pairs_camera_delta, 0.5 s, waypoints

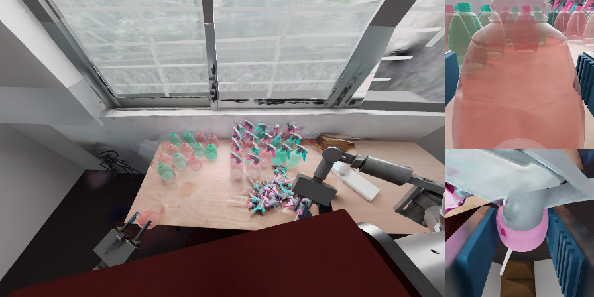R 368 293 594, -26 92 29, 89 35 -30, 30. L -377 331 584, 47 -69 55, 88 36 -29, 67. Base. Head -11 51. Camera 754, 0 -62 -78

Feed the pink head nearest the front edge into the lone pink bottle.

R: position x=-52 y=-66 z=-75 rotation rx=+0.0 ry=+0.4 rz=+0.2 grip=-7 | L: position x=+0 y=+0 z=+0 grip=-7 | base forward=+0 left=+0 turn_left=+0.0 | head pan=+0.1 tilt=-0.1
